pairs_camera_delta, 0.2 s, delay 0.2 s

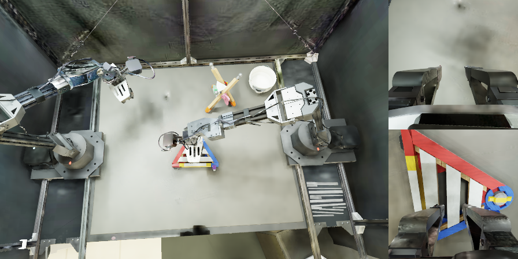R 8 82 1009, 3 34 94, -1 -94 34, 24. L -259 -148 993, 26 20 94, 49 82 -31, 30. Camera 1022, -1 -34 -94

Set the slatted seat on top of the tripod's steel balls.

R: position x=-5 y=-3 z=-8 rotation rx=-0.3 ry=-1.0 rz=+0.4 grip=-1 | L: position x=-9 y=-2 z=-2 rotation rx=-0.5 ry=-1.1 rz=-0.5 grip=-1
